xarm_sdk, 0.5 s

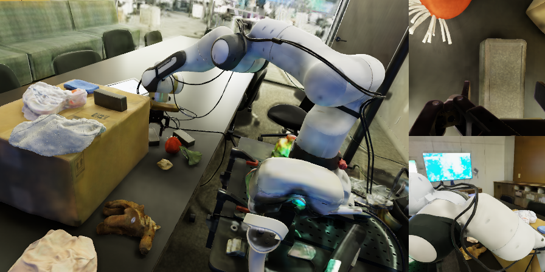R 626 -298 29, -5 29 -96, 76 63 15, 78. Camera 177 666 688, 17 -84 -51, -94 -29 16
arm.set_servo_cartesian([626.5, -297.6, 29.1, 170.9, -14.4, 131.8])
arm.set_gripper_position(755)

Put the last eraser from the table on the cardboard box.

arm.set_servo_cartesian([630.2, -295.5, 16.9, 171.4, -13.7, 130.7])
arm.set_gripper_position(365)
